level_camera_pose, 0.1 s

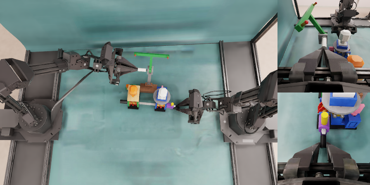R 174 1012 221, -79 61 7, 9 1 100, 14. L -28 859 358, 97 21 -7, -7 -4 -100, 0. Camera 1039, -1 96 28, 100 1 0
R543753305421561507509501600014 L493715339597521493493496400000

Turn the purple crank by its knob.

R543753305421561507509501600000 L495715339597521491492496400000
